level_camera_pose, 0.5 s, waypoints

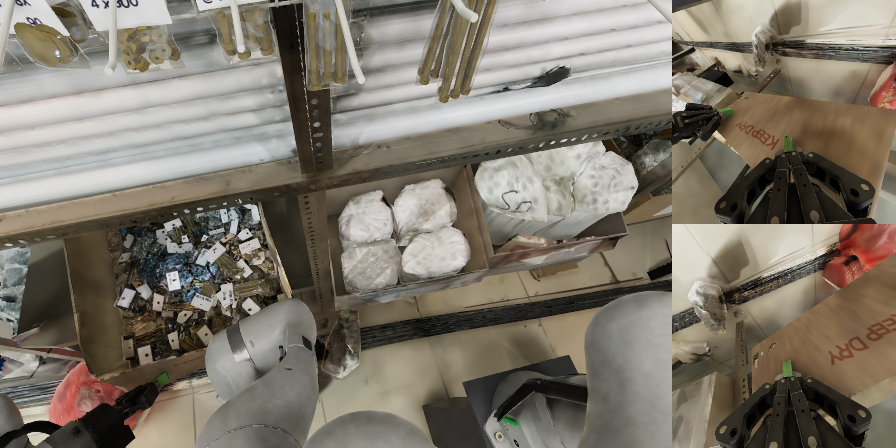R -181 890 122, -24 86 45, -97 -26 -2, 0. L -396 886 41, 46 62 64, -79 61 -3, 0. Camera 1002, 0 90 44, 100 0 0
R455722280476586545403474498000 L401721260546562564421561497000

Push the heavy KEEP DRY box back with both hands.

R451719289475587544404472501000 L397719270540564565417555497000
